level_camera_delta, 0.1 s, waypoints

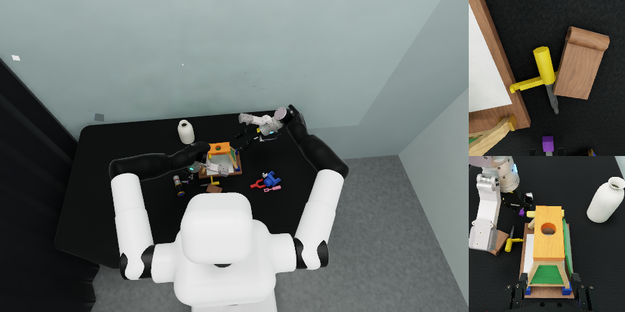R 17 1051 679, -75 65 -8, -11 -1 99, 60. L -217 1203 563, -25 97 2, -6 0 -100, 30. Camera 1238, 0 87 50, 100 0 0

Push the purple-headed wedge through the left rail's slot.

R500500500501500500499 L495518499500500501497
